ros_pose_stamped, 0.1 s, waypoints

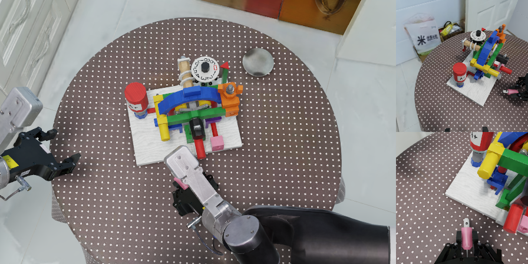R 362 36 53, 53 46 -71, 67 -74 2, 16. L 380 243 187, 51 -45 -73, -66 -75 0, 53. Camera 123 -6 1075, 32 2 -95, 6 -100 0
right_pose: {position: {x: 0.3621, y: 0.0361, z: 0.0533}, orientation: {x: -0.860, y: -0.339, z: -0.359, w: 0.127}}
right_gripper: {position: 0.0161}
left_pose: {position: {x: 0.3799, y: 0.2431, z: 0.1874}, orientation: {x: 0.871, y: -0.329, z: 0.341, w: 0.129}}
left_gripper: {position: 0.0532}

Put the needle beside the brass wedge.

right_pose: {position: {x: 0.3695, y: -0.0006, z: 0.0485}, orientation: {x: -0.885, y: -0.267, z: -0.368, w: 0.097}}
right_gripper: {position: 0.0000}
left_pose: {position: {x: 0.3801, y: 0.2436, z: 0.1875}, orientation: {x: 0.870, y: -0.328, z: 0.343, w: 0.131}}
left_gripper: {position: 0.0537}
